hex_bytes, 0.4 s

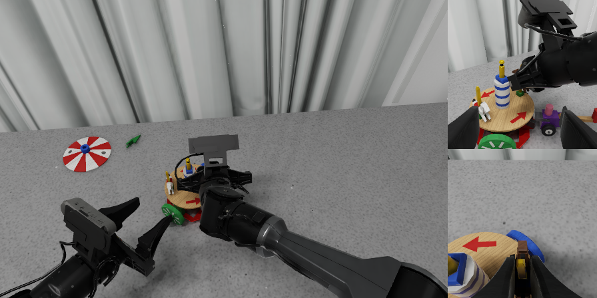R -29 548 421, -15 61 78, 99 4 15, 11. L -130 483 278, 55 17 82, 83 0 -56, 61. Camera 654, 0 75 66, 100 0 0

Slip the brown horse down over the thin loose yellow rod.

8027FE804800800800FFF80080080080080080063B
